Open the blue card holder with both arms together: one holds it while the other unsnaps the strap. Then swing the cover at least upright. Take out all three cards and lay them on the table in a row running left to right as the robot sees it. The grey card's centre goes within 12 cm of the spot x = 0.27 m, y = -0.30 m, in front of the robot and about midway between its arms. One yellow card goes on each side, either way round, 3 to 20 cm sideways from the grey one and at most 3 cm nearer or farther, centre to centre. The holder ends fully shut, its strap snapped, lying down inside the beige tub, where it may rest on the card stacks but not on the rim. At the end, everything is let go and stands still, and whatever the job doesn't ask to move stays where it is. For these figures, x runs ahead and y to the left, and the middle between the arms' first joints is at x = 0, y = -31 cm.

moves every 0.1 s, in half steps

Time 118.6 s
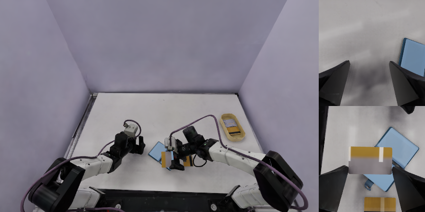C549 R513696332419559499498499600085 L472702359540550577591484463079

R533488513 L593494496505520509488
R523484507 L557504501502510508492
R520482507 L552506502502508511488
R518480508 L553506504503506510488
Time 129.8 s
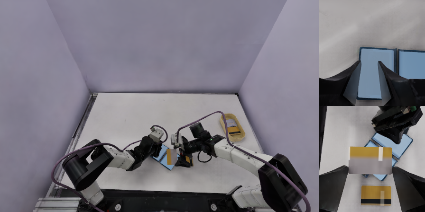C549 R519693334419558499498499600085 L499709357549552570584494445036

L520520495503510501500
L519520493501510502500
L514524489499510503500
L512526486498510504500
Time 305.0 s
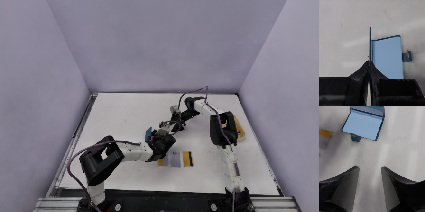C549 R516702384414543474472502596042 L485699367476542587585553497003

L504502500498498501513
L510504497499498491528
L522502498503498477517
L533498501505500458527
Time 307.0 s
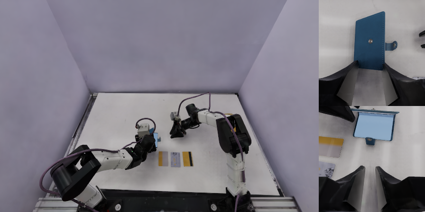C549 R516704371412544484487509599018 L486703360511554583598480500047

R471486489513520502493 L553494522513502474500
R468484493515520503492 L550502517510504478500
R467484496515520503495 L543510514508504482500
R470482504515520503489 L536518509504504484489
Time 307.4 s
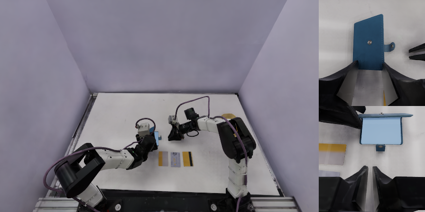C549 R513705367411545490494510599008 L488703362511550586597476501047

R472484507514522504493 L530524503503506485489
R481482511514516504500 L523530500500506488476
R487480513514512504500 L518538494496508493479
R490476515515508505500 L517544493492510495481
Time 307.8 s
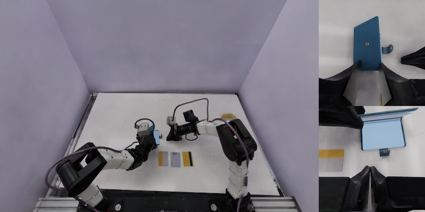C549 R510706368411546498502509600000 L488700365511543589596472502036

R492476510514504504500 L512554486488512500474
R493478504514502504500 L509560483485514502476
R495480503514502504500 L509562483483514503476
R495480503511500503500 L509564483483512503476
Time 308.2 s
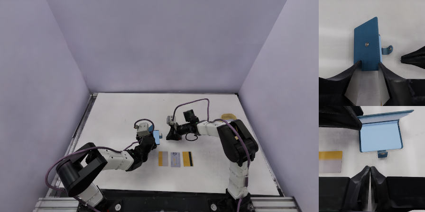C549 R510704368411545500503506600000 L488700365511541590596472501033

R495488503508500502500 L510562482483512503490
R497496502 L509564481481512504490
L509564481480512502490
R502504499 L509564481480512502490
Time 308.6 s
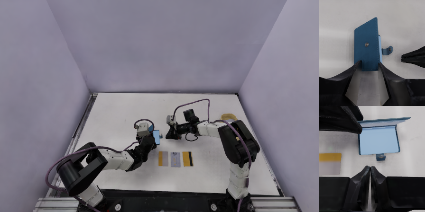C549 R509703369410544502503502600000 L488700365511541591596472501032

R501504497 L509564481480512502490
R501504497 L509564481480512502490
R501504497 L509564481480512502490
L509564481480512502490
L509564481480512502490
R501502497 L509564481480512502490
R501502497 L509564481480512502490
R501502497 L509564481480512502490
R500500500 L500500500500500500490
hold
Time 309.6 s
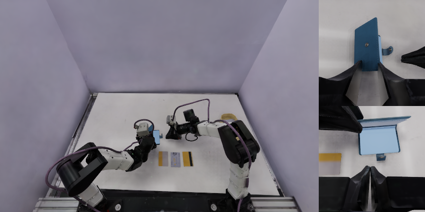C549 R509703369410544502503502600000 L487699366510539591596472501026

hold
L511516496495506499490
L520514498494508494500
L520514498496508493500
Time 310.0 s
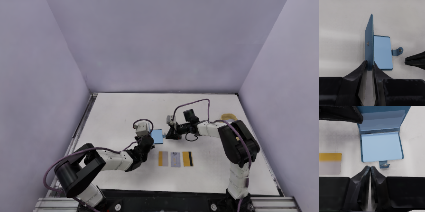C549 R509703369410544502503503600000 L486699366507539592597474503011

L520512498496508493500
L520512498497508495500
R499498503 L519512496495508496500
R498498504 L519512496495508496500
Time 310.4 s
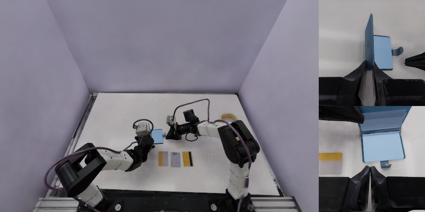C549 R510703368411545501503503600000 L486699366507539592597474503011

R498496504 L519510496495508496500
R513498506503488505500 L519510496495508496531
R528498509502474508500 L518510494495508496531
R539500514503476512514 L512500500500504496522
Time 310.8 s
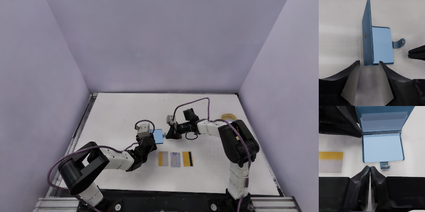C549 R510702370410544498498501600001 L488704363512546588597474500041

R543508514499482514507 L503474510509496495500
R537522508495488515529 L501462518509494492500
R520522514494490517520 L500460519507494491500
R505520525496490521540 L499456522502494492500
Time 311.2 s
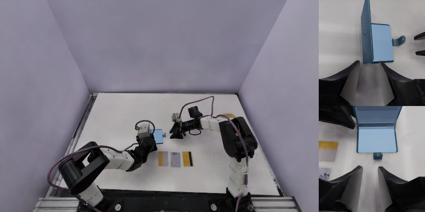C549 R516704373408540494495502600032 L488705363513547587596474499041

R497516530497492523526 L503454524502494492500
R489512525498494517518 L503448528499494491500
R482510520501496513500 L506448529499494491500
R472506512502496511500 L505450527498496489500
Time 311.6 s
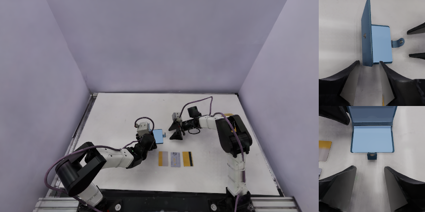C549 R515707377407536493494502600054 L488703364513551585596472502041

R466504509502498511500 L505452525498496489500
R460508503499496510500 L503458521500496493500
R458510499500496507500 L505458520503496494500
R468514498497496506500 L505460520507496496500
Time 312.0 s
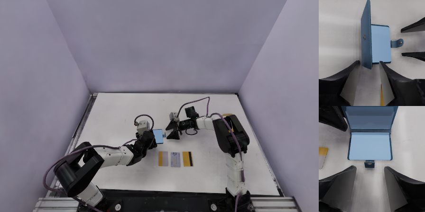C549 R510707377406534493493501600054 L488703364514555583596471503041

R477514500 L503458521509496495500
R480514502 L504456523510496494500
R483514503 L504454523512496493500
R482518501 L504458523512496493500
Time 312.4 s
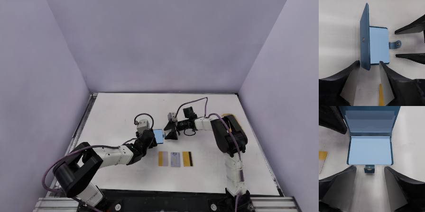C549 R507707377406532492492502600054 L489700365514553583595469503041

R485520502 L500470516510496497500
R488522503 L499486510506498499500
R490520503 L497494506
R495518503 L496496505
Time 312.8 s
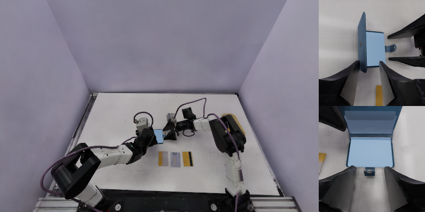C549 R506708377406532492492502600054 L489698367515551584595468503041

R495516503 L498498504
R497514502
R497516502
R497516502
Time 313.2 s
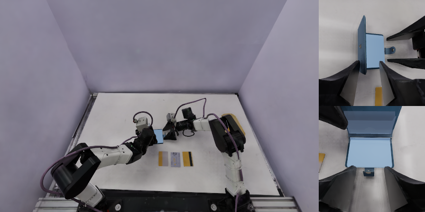C549 R506709377406532492492502600054 L489697367514550586594467503041

R498514501 L498504497
R497508499 L498506497
L498506497
L498506497
